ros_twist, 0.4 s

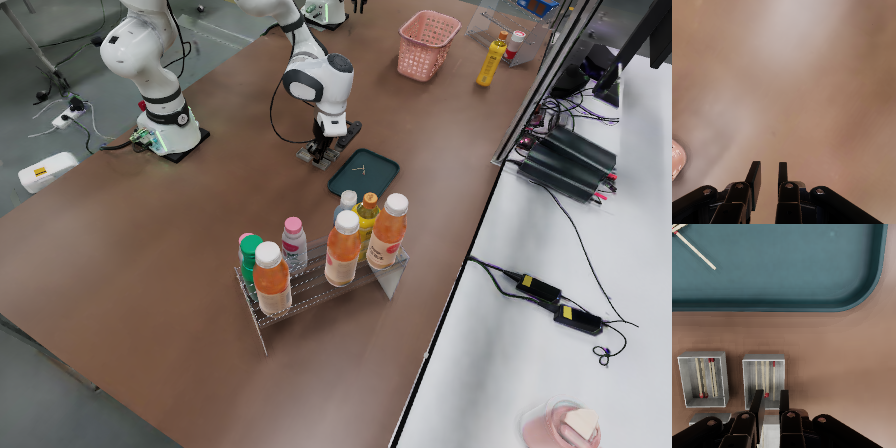R 452 -362 35, -15 0 -99, -2 -100 0, 16. L 320 124 292, 4 -7 -100, -80 -60 1, 18. Camera 888 -1139 884, -24 54 -81, 87 49 6

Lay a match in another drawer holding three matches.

right_twist: {linear: {x: 0.145, y: 0.061, z: 0.054}, angular: {x: 0.10, y: -0.18, z: 0.96}}
right_gripper: {position: 0.016}
left_twist: {linear: {x: 0.000, y: 0.000, z: 0.000}, angular: {x: 0.00, y: 0.00, z: 0.00}}
left_gripper: {position: 0.018}
